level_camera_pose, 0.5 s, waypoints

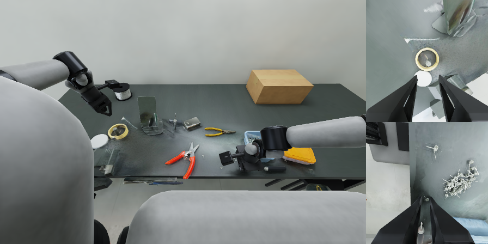R 240 547 259, 0 100 0, -8 0 100, 16. L -340 408 456, 11 98 14, 76 0 -65, 41. Base. Camera 561, -1 72 69, 100 1 0
R560637315500600500492500600016 L415602364511598514576500435041 B500500500

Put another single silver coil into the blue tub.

R560636315500600500492500600001 L415602364511598514576500435043
